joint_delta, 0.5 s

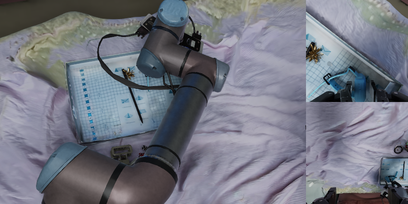R joints 45 -127 111 -94 -69 -40, 375 -333 456, 48 2 -88, 0 100 2, 88. L joints 55 -34 52 -111 -86 108, 769 -79 67, 7 3 -100, 61 -79 2, 35. Camera 126 94 1396, 36 -8 -93, -21 -98 0

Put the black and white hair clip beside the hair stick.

L498482471591496452485
